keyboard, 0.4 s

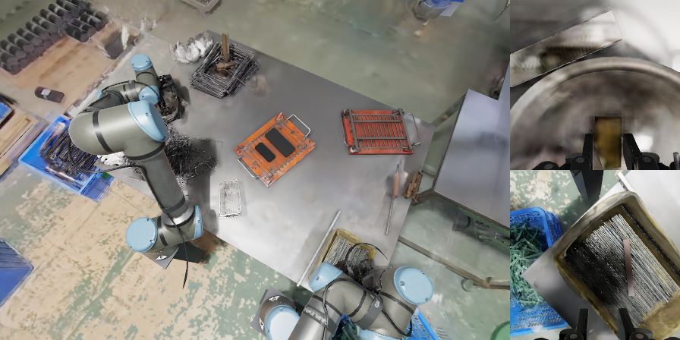R 358 940 -23, 1 100 0, -32 0 95, 28. L -450 1113 767, 0 100 0, 43 0 -90, 29. Camera 1150, 0 93 37, 100 0 0

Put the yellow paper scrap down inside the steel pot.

R> x1 L> r19 z9
